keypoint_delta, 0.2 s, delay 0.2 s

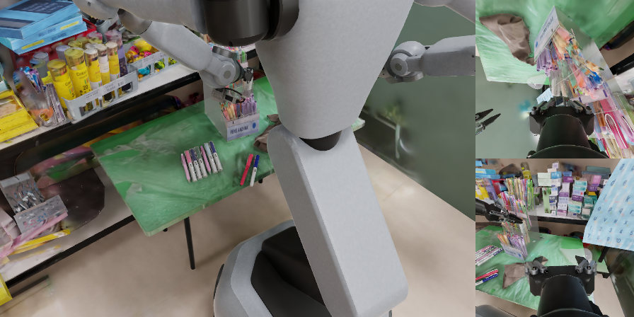R 295 760 1176, -60 55 58, 68 -4 74, 90. L 32 755 1184, 29 54 79, -90 -12 41, 20. Camera 968, 0 70 72, 100 0 0

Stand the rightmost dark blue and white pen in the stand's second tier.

L500491493495500503503501499
